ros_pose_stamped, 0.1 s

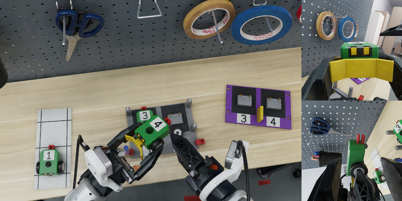R 237 -5 191, 83 50 -26, -19 -18 -96, 49. L 258 47 177, 59 -77 24, -81 -55 22, 58. Camera 107 55 787, 35 -3 -94, -10 -100 0
right_pose: {position: {x: 0.2368, y: -0.0050, z: 0.1908}, orientation: {x: -0.701, y: 0.372, z: -0.313, w: 0.522}}
right_gripper: {position: 0.0493}
left_pose: {position: {x: 0.2578, y: 0.0470, z: 0.1771}, orientation: {x: 0.581, y: -0.209, z: 0.661, w: 0.425}}
left_gripper: {position: 0.0585}

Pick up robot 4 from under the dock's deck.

right_pose: {position: {x: 0.2344, y: -0.0074, z: 0.1926}, orientation: {x: -0.710, y: 0.394, z: -0.301, w: 0.500}}
right_gripper: {position: 0.0491}
left_pose: {position: {x: 0.2591, y: 0.0443, z: 0.1767}, orientation: {x: 0.572, y: -0.291, z: 0.679, w: 0.356}}
left_gripper: {position: 0.0474}
